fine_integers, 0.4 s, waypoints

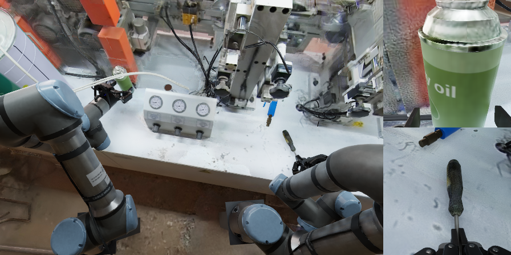R 241 -568 25, 68 2 -73, 22 -96 18, 6. L 653 207 57, 81 -41 -42, -46 -89 0, 88. Camera 39 -81 994, 37 -2 -93, -7 -100 0
24090,-56823,2528,28122,4129,11147,555,65258,20705,5732,23851,-5803,15259,8758

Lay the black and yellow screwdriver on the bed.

24089,-56823,2481,28134,4132,11125,2779,65636,20493,5627,23854,-5799,15251,4602
